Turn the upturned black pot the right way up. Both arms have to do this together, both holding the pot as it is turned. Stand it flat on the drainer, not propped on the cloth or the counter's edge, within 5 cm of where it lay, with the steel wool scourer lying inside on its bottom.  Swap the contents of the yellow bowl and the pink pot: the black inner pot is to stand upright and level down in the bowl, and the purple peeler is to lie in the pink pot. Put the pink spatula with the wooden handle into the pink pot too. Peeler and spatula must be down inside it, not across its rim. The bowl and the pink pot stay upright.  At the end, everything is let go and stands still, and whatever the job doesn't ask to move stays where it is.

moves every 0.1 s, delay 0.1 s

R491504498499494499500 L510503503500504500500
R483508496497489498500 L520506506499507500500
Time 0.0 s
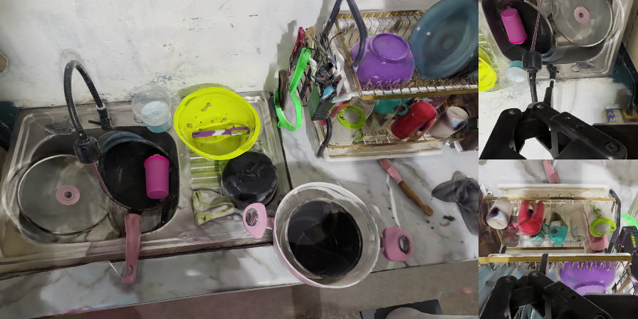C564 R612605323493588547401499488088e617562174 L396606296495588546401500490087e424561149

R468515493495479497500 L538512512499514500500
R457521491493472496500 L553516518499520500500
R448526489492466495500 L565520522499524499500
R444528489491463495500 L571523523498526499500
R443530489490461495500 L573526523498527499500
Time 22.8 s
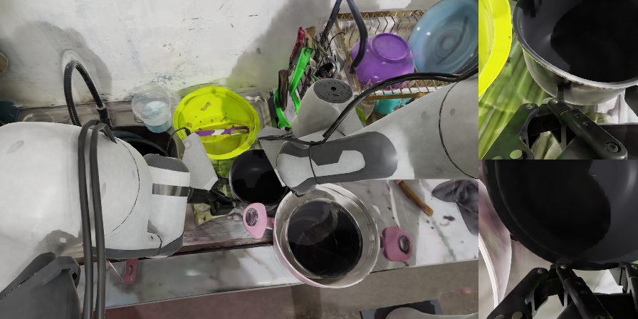C564 R543694339496600500462498592045e583545267 L507692322574565518538483409066e449552250

R496508497499499500500 L493505496500499502500
R503498500 L483496495
R509487504 L475487493
R509468504 L463470493
R507451503 L454457494
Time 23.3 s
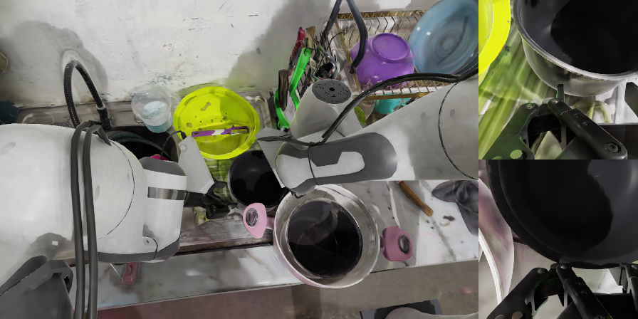C564 R542693338496600499461499592045e584545266 L503692320572567518539483410066e447550249

R502436497 L454451500499502507500
R498428491 L459451505497503514500
R495433477499498500500 L470455511495504523500
R494440466499495499500 L481464513494504526500
R497462471499496499500 L489475512495503522500
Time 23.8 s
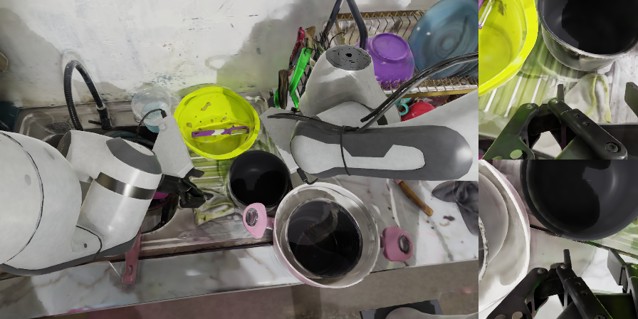C564 R542671336497600499459500591045e595538255 L488678321561578513537487408066e436541239

R497476462497488497492 L494481515495502522500
R500490472497489497492 L494489515496501519500
R498492465496482495493 L493488520495502522500
R498495475497485497500 L493491518496501518500
R496494463495479496494 L492488523494502523500
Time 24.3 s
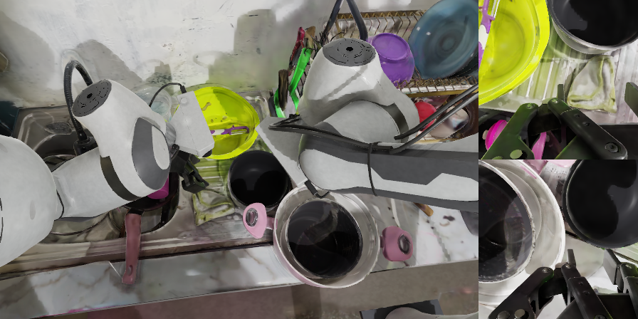C564 R541662324502600495448505585036e603535246 L485670325538592507534493406066e433539234

R495492452494474495494 L490487526492503528500
R494495447493471493489 L490487533491503535500
R494497448493470493495 L491489540491503538500
R495508461495478496500 L495496552494506531495
R497518473497486499500 L498502563496508523495
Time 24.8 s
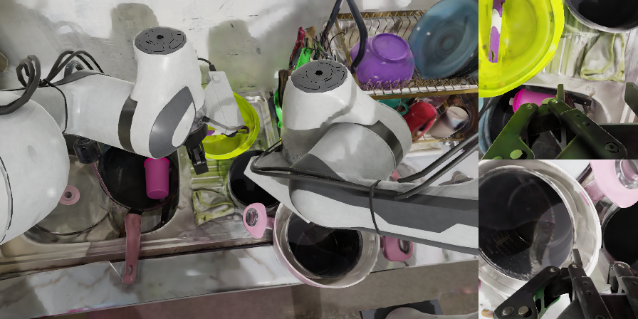C564 R538660307513599490427517566025e605534242 L484661332506600499528497404065e437541237

R500517486498492500500 L503514574499511511493
R500512495499495502500 L506521580500513501500
R497507501499496502500 L509531581500516494493
R495505503500497503500 L514537579499516489500
R495504504500497503500 L514551568499513490500
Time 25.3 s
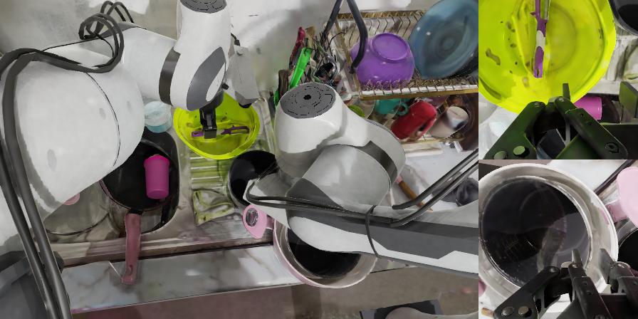C564 R539663301517598489423520561025e604534241 L488663355500600501514501401054e448552251

R495504504500497503500 L515562557500510493500
R496504503 L511565539499507496500
R497503502 L509562525499504498500
R498503501 L506544516
R498502500 L502526511
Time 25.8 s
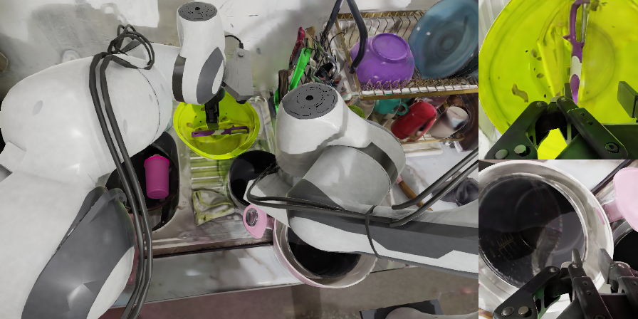C564 R538664302515598490421518558025e604534241 L492681370508600501504501400052e452566265

R498501499 L500513509
R498501498 L498508507
R498500498 L498508506
R498499498 L497510504
R498499499 L497510503
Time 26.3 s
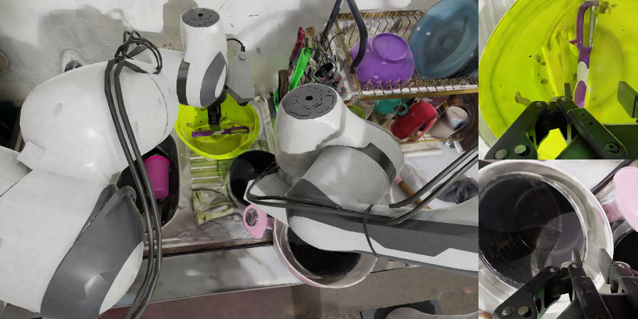C564 R538664302515598490421518558025e604534242 L493683372508600502503502400052e453569267

L498508501
L500505500
hold
L501498499
L500498499
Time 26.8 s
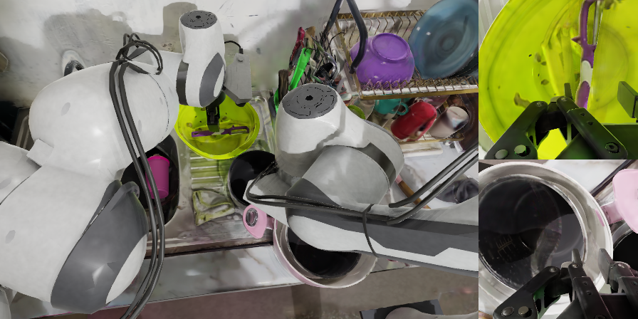C564 R538664302514598489421518558025e604534242 L492686372509600500503500400052e453571269

L499498499
L499499498
L499499498
L499499498
L499499498
L499499498
L499499498
L499499498
L499499498
L499499498
L499499498
L499499498
L499499498
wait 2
